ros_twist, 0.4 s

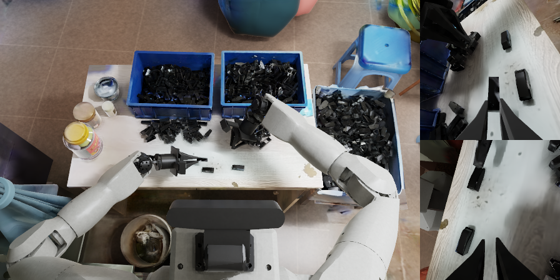R 530 -53 77, -40 47 -79, 92 23 -32, 12. L 473 95 70, 20 -89 -41, -83 7 -55, 13. Camera 59 13 1268, 38 2 -92, 1 -100 -2

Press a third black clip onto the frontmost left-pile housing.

right_twist: {linear: {x: 0.039, y: -0.146, z: -0.017}, angular: {x: -0.21, y: -0.49, z: 0.57}}
right_gripper: {position: 0.013}
left_twist: {linear: {x: 0.006, y: -0.086, z: 0.014}, angular: {x: 0.18, y: 0.76, z: 0.03}}
left_gripper: {position: 0.000}
